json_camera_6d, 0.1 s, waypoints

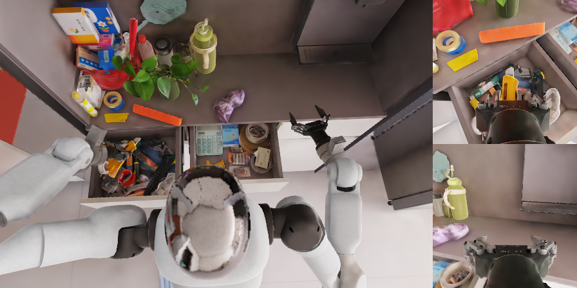R 326 -135 1043, -26 -78 57, 96 -26 9, 102. L -344 24 1050, 20 -2 98, 88 45 -17, 43. Camera 1036, 0 -34 -94
{"right": {"position": [0.326, -0.135, 1.043], "rotation": [-0.079, -0.569, -0.818, 0.961, -0.261, 0.088], "gripper": 0.102}, "left": {"position": [-0.344, 0.024, 1.050], "rotation": [0.435, -0.894, -0.105, 0.879, 0.447, -0.167], "gripper": 0.043}}

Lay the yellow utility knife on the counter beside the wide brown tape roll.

{"right": {"position": [0.326, -0.135, 1.043], "rotation": [-0.079, -0.569, -0.818, 0.961, -0.261, 0.088], "gripper": 0.102}, "left": {"position": [-0.332, 0.021, 1.049], "rotation": [0.435, -0.894, -0.105, 0.879, 0.447, -0.168], "gripper": 0.000}}
